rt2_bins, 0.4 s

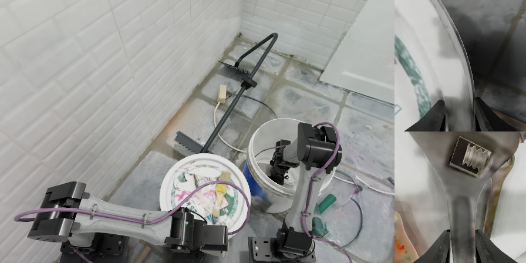R 318 -367 47, 7 -4 -100, 97 -21 8, 21. L 9 -31 289, 10 -18 -98, -98 15 -13, 24. Camera -108 -19 1077, 55 1 -84, 4 -100 2

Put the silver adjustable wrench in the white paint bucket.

0 128 128 122 128 129 128 255 128 128 128 128 128 128 255
